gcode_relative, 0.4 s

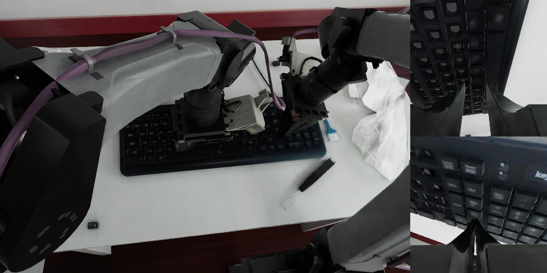R 268 -244 32, 3 34 -94, -3 -94 -34, 0. L 267 -38 40, -9 -4 -100, -100 4 8, 26. Camera 45 -1 558, 40 -14 -91, -16 -98 8

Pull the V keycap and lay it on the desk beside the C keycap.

T2 G91 G1 X-1.4 Y1.0 Z-9.0 A1.1 B1.2 C0.0 S26.1
